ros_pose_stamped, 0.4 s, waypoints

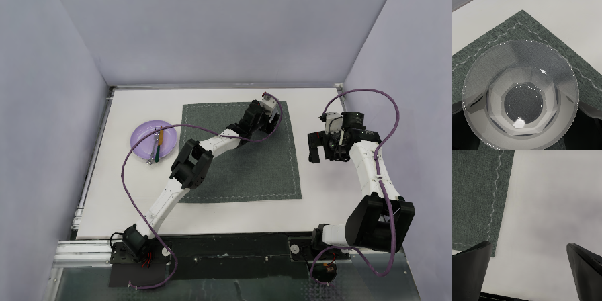R 302 -343 141, 47 10 -87, 20 -98 -1, 91. L 539 -174 44, 71 -61 -34, -66 -76 -1, 76. Camera -156 27 953, 51 -2 -86, -2 -100 1
right_pose: {position: {x: 0.3017, y: -0.3435, z: 0.1413}, orientation: {x: -0.963, y: -0.096, z: -0.249, w: 0.029}}
right_gripper: {position: 0.0913}
left_pose: {position: {x: 0.5393, y: -0.1737, z: 0.0439}, orientation: {x: 0.767, y: -0.288, z: 0.538, w: 0.198}}
left_gripper: {position: 0.0763}

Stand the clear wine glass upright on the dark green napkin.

right_pose: {position: {x: 0.3017, y: -0.3435, z: 0.1414}, orientation: {x: -0.963, y: -0.096, z: -0.250, w: 0.029}}
left_pose: {position: {x: 0.5346, y: -0.1799, z: 0.0447}, orientation: {x: 0.762, y: -0.296, z: 0.537, w: 0.206}}
left_gripper: {position: 0.0448}
